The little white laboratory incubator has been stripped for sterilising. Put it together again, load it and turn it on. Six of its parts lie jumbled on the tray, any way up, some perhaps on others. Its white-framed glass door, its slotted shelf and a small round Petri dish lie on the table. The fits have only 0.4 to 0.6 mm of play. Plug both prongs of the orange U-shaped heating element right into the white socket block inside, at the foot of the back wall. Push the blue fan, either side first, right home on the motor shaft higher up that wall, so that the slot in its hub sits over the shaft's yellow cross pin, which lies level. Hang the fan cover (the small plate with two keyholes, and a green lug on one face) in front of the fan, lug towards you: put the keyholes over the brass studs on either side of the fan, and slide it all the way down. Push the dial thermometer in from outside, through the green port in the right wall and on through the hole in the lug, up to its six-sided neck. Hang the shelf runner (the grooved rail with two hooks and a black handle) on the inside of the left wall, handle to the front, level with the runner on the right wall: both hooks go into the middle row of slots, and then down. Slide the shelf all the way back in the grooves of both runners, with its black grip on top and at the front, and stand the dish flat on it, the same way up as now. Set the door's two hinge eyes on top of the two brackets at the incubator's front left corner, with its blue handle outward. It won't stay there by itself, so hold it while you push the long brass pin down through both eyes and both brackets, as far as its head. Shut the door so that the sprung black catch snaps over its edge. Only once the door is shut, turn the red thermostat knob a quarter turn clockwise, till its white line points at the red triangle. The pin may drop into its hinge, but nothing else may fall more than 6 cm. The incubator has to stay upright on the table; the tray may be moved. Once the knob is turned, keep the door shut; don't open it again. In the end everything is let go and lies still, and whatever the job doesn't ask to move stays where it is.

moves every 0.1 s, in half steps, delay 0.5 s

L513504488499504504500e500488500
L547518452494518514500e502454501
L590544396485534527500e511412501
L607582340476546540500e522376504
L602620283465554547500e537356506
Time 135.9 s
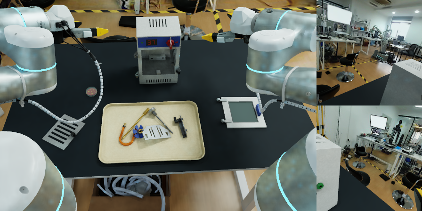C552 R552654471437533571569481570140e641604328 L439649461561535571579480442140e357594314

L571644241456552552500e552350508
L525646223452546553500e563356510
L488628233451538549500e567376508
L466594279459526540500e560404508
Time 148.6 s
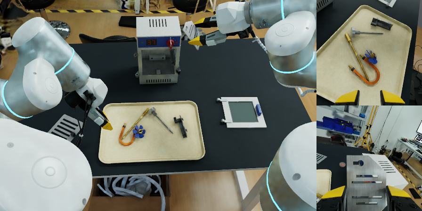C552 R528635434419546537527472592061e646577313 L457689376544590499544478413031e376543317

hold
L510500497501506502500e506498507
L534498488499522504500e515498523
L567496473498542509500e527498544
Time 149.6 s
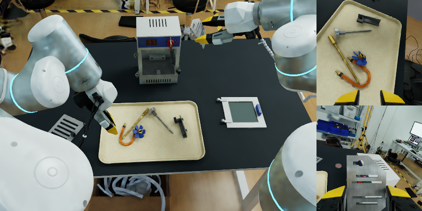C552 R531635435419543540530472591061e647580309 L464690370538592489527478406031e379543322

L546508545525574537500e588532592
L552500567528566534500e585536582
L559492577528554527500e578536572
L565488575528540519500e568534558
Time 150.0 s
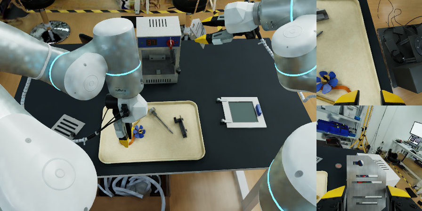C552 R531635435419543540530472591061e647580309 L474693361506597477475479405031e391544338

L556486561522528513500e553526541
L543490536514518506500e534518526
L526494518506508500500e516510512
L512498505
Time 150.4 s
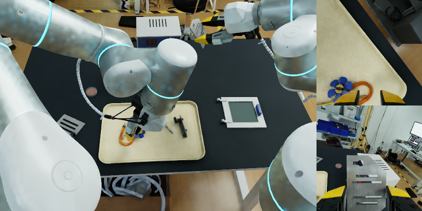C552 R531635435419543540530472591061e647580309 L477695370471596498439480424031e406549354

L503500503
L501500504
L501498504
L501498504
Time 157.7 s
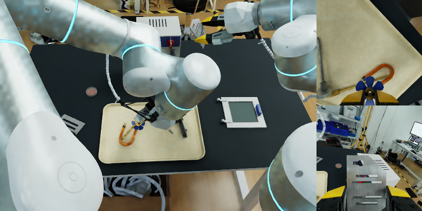C552 R531635435419543540530472591061e647580309 L481693381463591517428484433015e413552360

L493500571531528516490e530510517
L503494578533532516490e532512518
L514488581535532513490e532512518
L526480580537532513490e534514518
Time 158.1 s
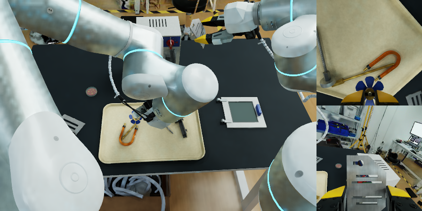C552 R531635435419543540530472591061e647580309 L478693387461587528424486436015e415552361

L540474576538534510490e534516519
L554470566537534506490e534516518
L559468556535532505490e531516516
L565466548532532504490e529518515
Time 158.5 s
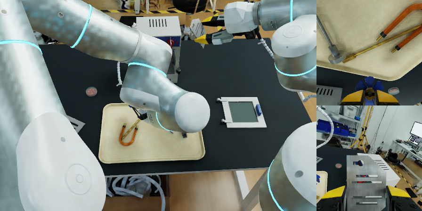C552 R531635435419543540530472591061e647580309 L476692406461570559413492452015e421554364

L566468538530528502490e527516513
L561472525525524499490e524516512
L556478516518520499490e519514509
L542484509512516499490e512510507
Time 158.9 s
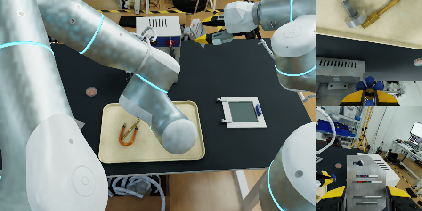C552 R531635435419543540530472591061e647580309 L482686422471550582405496469015e426556366

L526492503508510498490e507506504
L510500499e505504503
L503504497
hold
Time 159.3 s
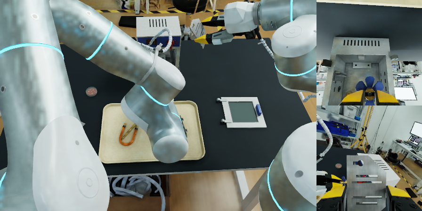C552 R531635435419543540530472591061e647580309 L495677432490528595401499489015e431559369

hold
hold
hold
hold
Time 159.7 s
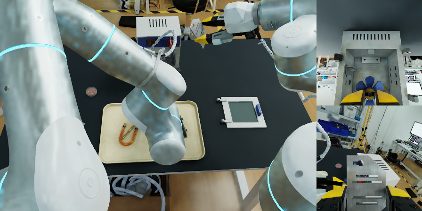C552 R531635435419543540530472591061e647580309 L499675433495524597400501495015e432560370

L499504534e502500501
L495510609499498502490e504502501
L477502679501494504490e507502502
L461486675507492502490e507502502
L464484601506492500490e504500501
L482496532
L496504501
hold
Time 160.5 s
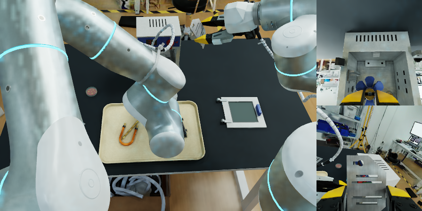C552 R531635435419543540530472591061e647580309 L502678443498527596400500498015e433560370

hold
hold
hold
hold
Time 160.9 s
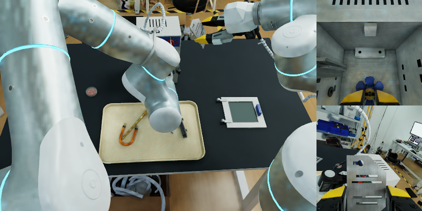C552 R531635435419543540530472591061e647580309 L497676460494524597400500494015e434560370

L499500504
L500500506
L498498509e477512500
L498498509498500501490e471514500
L494502508
L493502506
L497500505
hold
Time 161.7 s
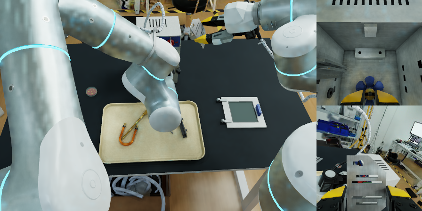C552 R531635435419543540530472591061e647580309 L497676461494524597400500494015e434560370

hold
Le487506499
L501500502e487508499
L499502502
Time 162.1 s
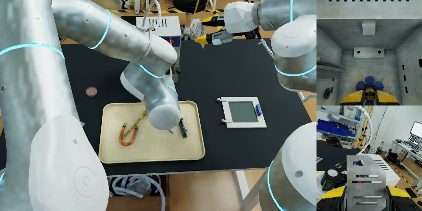C552 R531635435419543540530472591061e647580309 L497676462494525597400500494015e430562370

hold
L501498502
L501496504
L501498504
L499498504
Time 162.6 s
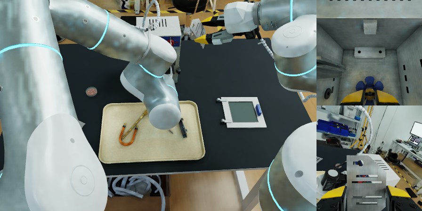C552 R531635435419543540530472591061e647580309 L497676462494525597400500494015e429563370

hold
hold
L499498504
L499498504
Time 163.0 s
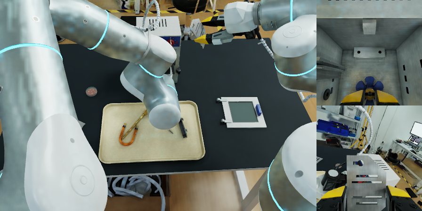C552 R531635435419543540530472591061e647580309 L497676462494525597400500494015e429563370

hold
hold
hold
hold
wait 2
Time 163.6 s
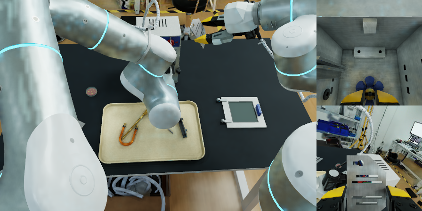C552 R531635435419543540530472591061e647580309 L497676463494525597400500494015e429563370

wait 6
L499498502
L500498500
L499498498
L499498496
L501498496
L502500493
L501498496
L501498498
L502498499
L501498502
hold
hold
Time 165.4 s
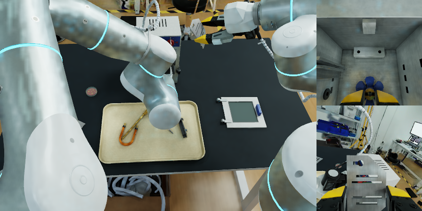C552 R531635435419543540530472591061e647580309 L497676462494525597400499494015e429563370

hold
hold
L499500504
L499500504
hold
L501500502
hold
L499500502
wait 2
